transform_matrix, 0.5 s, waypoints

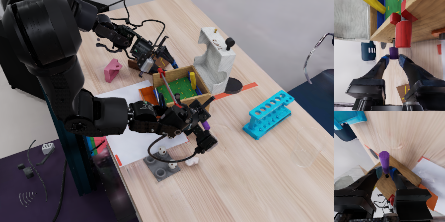R 345 -94 57, 64 43 -63, -73 8 -68, 16. L 365 116 59, 63 -62 -47, -56 5 -83, 22. Camera -18 -644 771, 29 62 -73, 91 -43 0
right matrix: 0.242 -0.726 0.644 0.345 -0.900 0.080 0.429 -0.094 -0.363 -0.683 -0.634 0.057; gripper: 0.016
left matrix: -0.537 -0.562 0.629 0.365 -0.783 0.053 -0.620 0.116 0.315 -0.825 -0.468 0.059; gripper: 0.022

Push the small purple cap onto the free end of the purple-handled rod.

right matrix: 0.243 -0.725 0.645 0.344 -0.900 0.079 0.428 -0.093 -0.361 -0.685 -0.633 0.057; gripper: 0.000
left matrix: -0.541 -0.567 0.621 0.361 -0.778 0.056 -0.626 0.106 0.320 -0.822 -0.472 0.058; gripper: 0.000
